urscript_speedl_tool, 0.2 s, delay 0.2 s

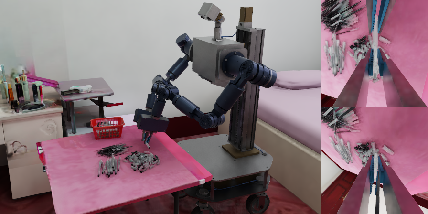R -94 828 1730, -19 84 -50, 87 38 31, 8. L -77 822 1685, -30 95 7, 91 26 32, 8. Camera 908, 0 34 94, 100 0 0

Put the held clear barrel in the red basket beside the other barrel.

speedl(in_tool([0.000, 0.000, 0.000, 0.00, 0.00, 0.00]), a=5) # right
rq_move(255) # right
speedl(in_tool([-0.033, 0.000, -0.001, 0.01, 0.00, -0.04]), a=5) # left
rq_move(187) # left
